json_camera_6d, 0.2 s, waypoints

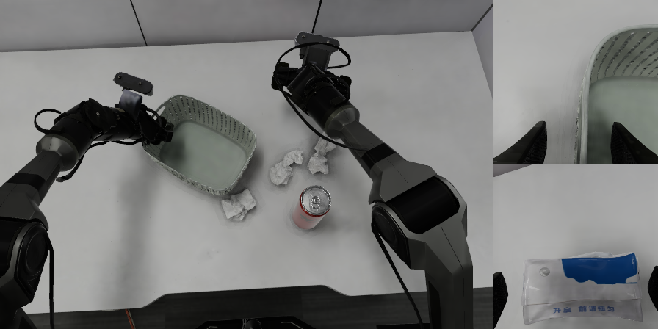R 135 -176 872, 15 -25 96, 97 24 -9, 100. L -184 -83 863, 34 -7 94, 89 36 -29, 45. Camera 858, 0 -32 -95
{"right": {"position": [0.135, -0.176, 0.872], "rotation": [0.205, -0.938, -0.278, 0.967, 0.239, -0.094], "gripper": 0.100}, "left": {"position": [-0.184, -0.083, 0.863], "rotation": [0.321, -0.930, -0.179, 0.885, 0.362, -0.292], "gripper": 0.045}}

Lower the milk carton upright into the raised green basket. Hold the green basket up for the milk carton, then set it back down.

{"right": {"position": [0.135, -0.176, 0.872], "rotation": [0.208, -0.938, -0.279, 0.966, 0.242, -0.095], "gripper": 0.100}, "left": {"position": [-0.185, -0.081, 0.864], "rotation": [0.325, -0.928, -0.180, 0.885, 0.366, -0.288], "gripper": 0.044}}
